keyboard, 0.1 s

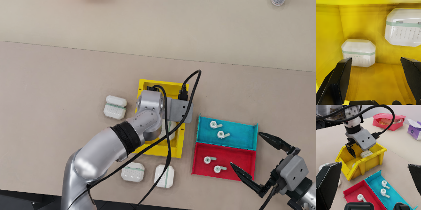R 184 805 148, -71 22 66, 68 1 73, 81. L -5 955 272, 7 98 19, -13 20 -97, 61. Camera 1005, 0 96 29, 100 0 0

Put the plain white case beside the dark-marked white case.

L> a1 w2 i1 x1
